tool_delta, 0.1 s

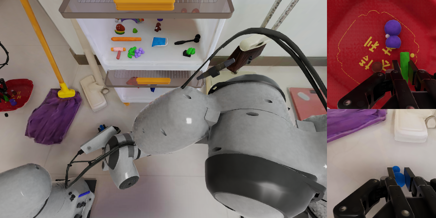R -306 693 227, -56 46 69, 78 0 63, 24. L -878 694 412, 16 97 -19, -74 0 -67, 20. Camera 711, -1 90 43, 100 1 0

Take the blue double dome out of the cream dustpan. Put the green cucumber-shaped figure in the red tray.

R500500500500500500480 L500500500500500500484
